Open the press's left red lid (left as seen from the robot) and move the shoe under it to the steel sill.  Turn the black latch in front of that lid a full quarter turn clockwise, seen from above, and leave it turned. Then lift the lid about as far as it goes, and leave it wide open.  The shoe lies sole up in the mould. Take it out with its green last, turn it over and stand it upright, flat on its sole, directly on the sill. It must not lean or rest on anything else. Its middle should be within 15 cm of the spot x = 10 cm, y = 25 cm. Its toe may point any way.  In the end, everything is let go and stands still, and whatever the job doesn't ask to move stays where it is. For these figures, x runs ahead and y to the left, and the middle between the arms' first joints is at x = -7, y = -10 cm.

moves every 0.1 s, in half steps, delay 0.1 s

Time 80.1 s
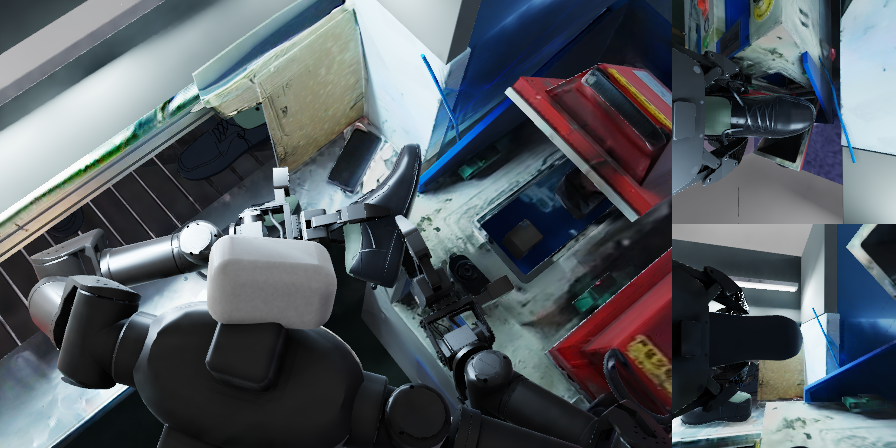C568 R527793372455497589501600503092e601748258 L530794370599498514498400498082e382798339

L499496503
R502504499 L499496503
R502504499 L499496503
R507514496 L499496503
R515524494 L499496503
R516526496 L499496503
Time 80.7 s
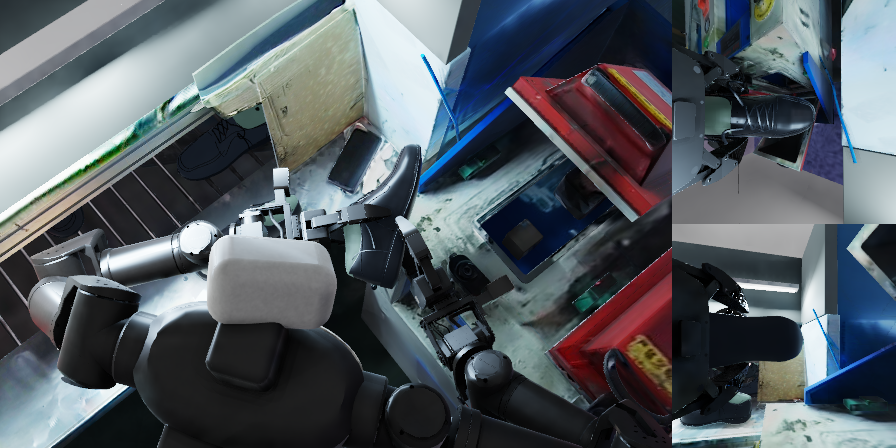C568 R527793371454495589500600505093e601748257 L530794370599498514498400498082e382798339

R524522494 L499494503
R531516490 L502490499
R541514492496504497500 L502490499
R539512493 L503488496
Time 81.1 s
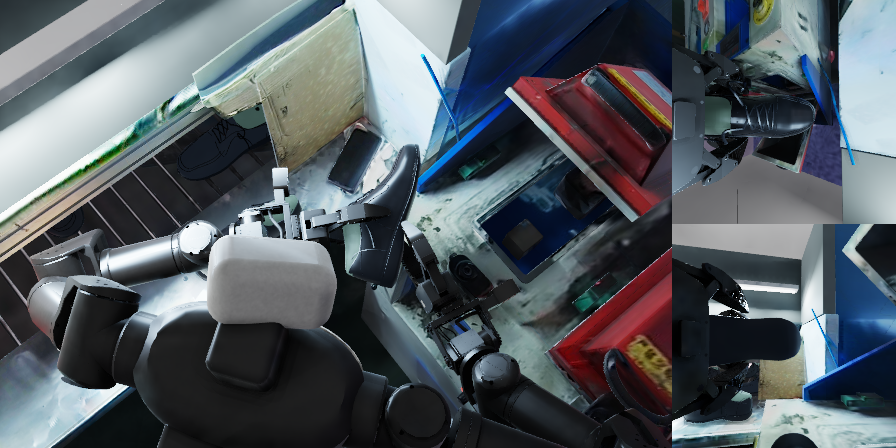C568 R531794369453496588500600505093e600747253 L530795371599499515499400498082e382798339

R534512496 L503488496
R546482480 L503488496
R560452464 L503486496
R551466480498506496500 L503486496
